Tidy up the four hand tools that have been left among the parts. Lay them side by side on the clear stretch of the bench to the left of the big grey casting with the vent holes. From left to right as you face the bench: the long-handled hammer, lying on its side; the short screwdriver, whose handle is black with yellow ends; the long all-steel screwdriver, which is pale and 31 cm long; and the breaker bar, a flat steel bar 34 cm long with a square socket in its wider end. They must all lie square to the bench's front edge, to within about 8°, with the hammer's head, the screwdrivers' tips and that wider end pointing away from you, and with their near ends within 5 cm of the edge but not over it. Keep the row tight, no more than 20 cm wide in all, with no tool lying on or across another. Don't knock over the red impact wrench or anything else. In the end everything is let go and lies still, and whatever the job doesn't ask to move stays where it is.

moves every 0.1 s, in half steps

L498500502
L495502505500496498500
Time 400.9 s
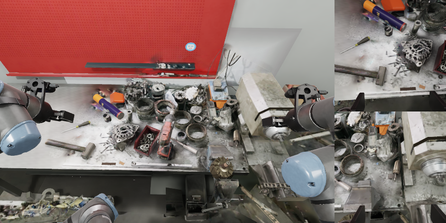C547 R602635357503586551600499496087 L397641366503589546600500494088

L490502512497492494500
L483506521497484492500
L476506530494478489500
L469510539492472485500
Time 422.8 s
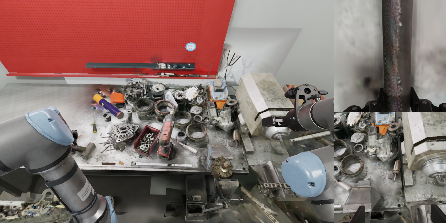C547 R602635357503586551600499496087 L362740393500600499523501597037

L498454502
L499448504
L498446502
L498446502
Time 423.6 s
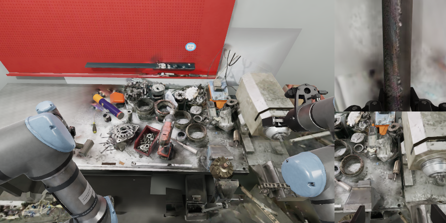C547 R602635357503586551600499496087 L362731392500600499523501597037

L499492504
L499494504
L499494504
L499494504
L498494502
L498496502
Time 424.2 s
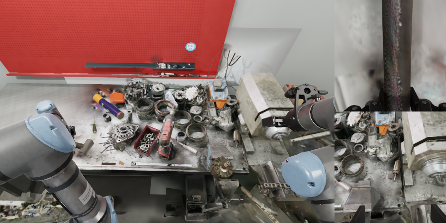C547 R602635357503586551600499496087 L362730393500600499523501597037

hold
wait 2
L498500502500496500490
L497500505500488500490
L495500509500478500490
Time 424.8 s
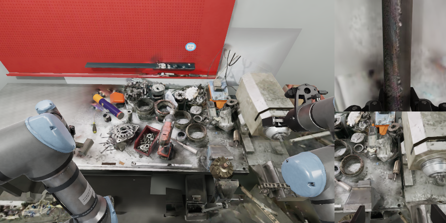C547 R602635357503586551600499496087 L362729393500600499521501598037

L494500513500468500490
L492502517500458500490
L491502521500450500490
L489502524500442500490
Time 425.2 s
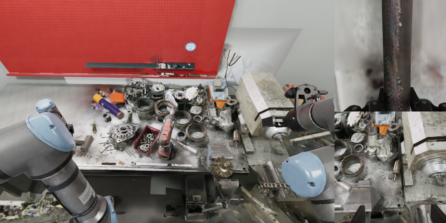C547 R602635357503586551600499496087 L361729395500600500506500600037

L488502526500436500490
L488502528500428500490
L486502532500424500490
L487502534500418500490
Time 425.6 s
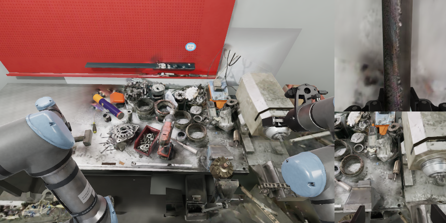C547 R602635357503586551600499496087 L359729399500600500477500597037

L487502534500416500490
L487502536500412498490
L485504536500410498490
L485504536500410498490
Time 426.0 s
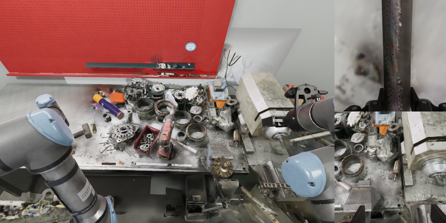C547 R602635357503586551600499496087 L357729403500600500444500583037

L487504538500410498490
L487504536500412500490
L487504536500414500490
L489504534500416500490
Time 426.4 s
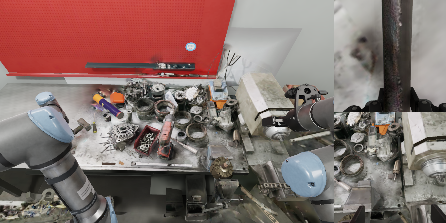C547 R602635357503586551600499496087 L355729408500600500418500557037

L488504532500420500490
L490504530500424500490
L490504528500430500490
L491504525500438498490
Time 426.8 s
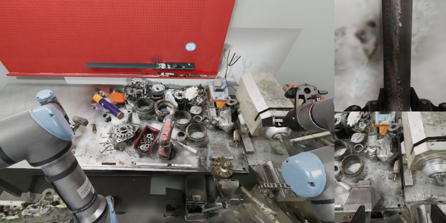C547 R602635357503586551600499496087 L354729411500600500404500528037

L493506523500446498490
L495506519500454498490
L496506515500462498490
L497504510500472500490
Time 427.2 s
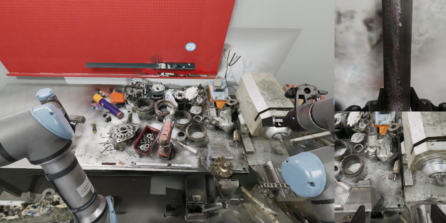C547 R602635357503586551600499496087 L353729414500600500400500508037

L499504506498482500490
L501504504498490500490
L500504502
L500504500
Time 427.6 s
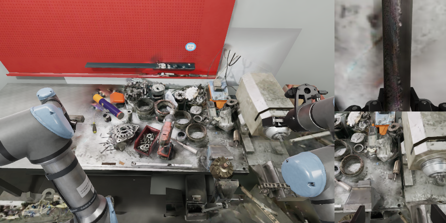C547 R602635357503586551600499496087 L353729414500600500400500502037

hold
hold
hold
hold
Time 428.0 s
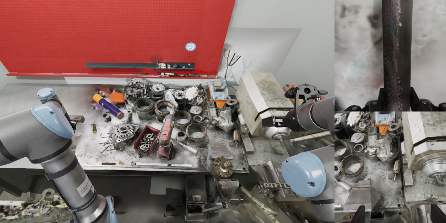C547 R602635357503586551600499496087 L353730414500600499400500501037

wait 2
L500512500
L500524500
L500536500
L500544500
L500548500
